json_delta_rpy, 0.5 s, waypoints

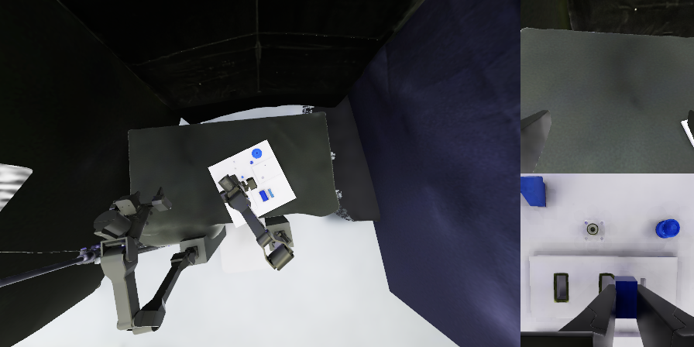R 319 -74 58, 25 7 -97, 28 -96 0, 9. L 354 251 290, 78 1 -63, 1 -100 -1, 86. Camera 295 -185 918, 9 -2 -100, -17 -98 0

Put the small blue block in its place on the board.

{"right": {"position": {"x": -7.1, "y": 7.8, "z": -14.0}, "rotation": {"roll": 0.2, "pitch": 0.1, "yaw": -0.3}, "grip": 0.00}, "left": {"position": {"x": 0.0, "y": -0.2, "z": 0.5}, "rotation": {"roll": 0.0, "pitch": -0.1, "yaw": -0.1}}}
